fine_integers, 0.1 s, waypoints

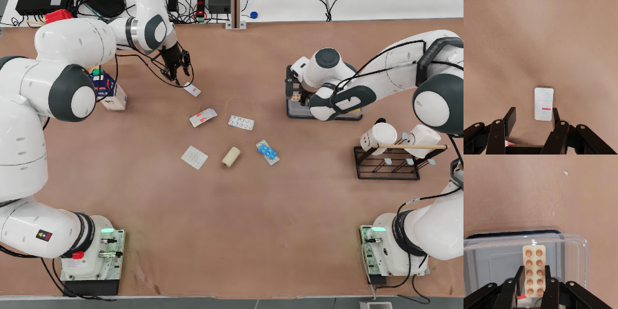R 560 -263 28, 25 -1 -97, 97 -5 25, 32. L 628 239 72, -17 -16 -97, 77 -64 -2, 55. Camera -85 18 1038, 36 1 -93, 0 -100 -2
55988,-26350,2785,21408,20247,2620,3164,62760,23884,7245,27510,13037,-3417,5544

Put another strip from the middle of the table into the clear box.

55994,-26323,2767,21431,20256,2575,23,63562,22900,5964,27275,12612,-3747,5506
